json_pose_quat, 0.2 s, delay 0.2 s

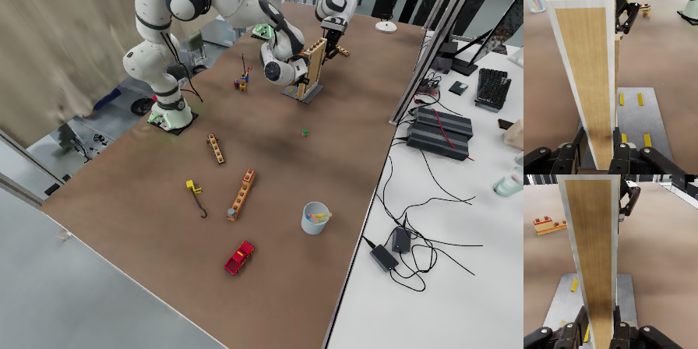R 484 -73 132, 8 83 -55, 100 -8 2, 31. L 506 123 136, -8 -79 -60, -100 9 1, 31. Camera 850 -1135 850, -29 50 -82, 87 49 -1
{"right": {"position": [0.484, -0.073, 0.132], "rotation": [0.317, -0.644, -0.598, -0.356], "gripper": 0.031}, "left": {"position": [0.506, 0.123, 0.136], "rotation": [0.333, 0.606, -0.660, 0.295], "gripper": 0.031}}

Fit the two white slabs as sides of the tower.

{"right": {"position": [0.484, -0.072, 0.133], "rotation": [0.312, -0.649, -0.598, -0.352], "gripper": 0.000}, "left": {"position": [0.506, 0.120, 0.135], "rotation": [0.323, 0.611, -0.665, 0.285], "gripper": 0.000}}
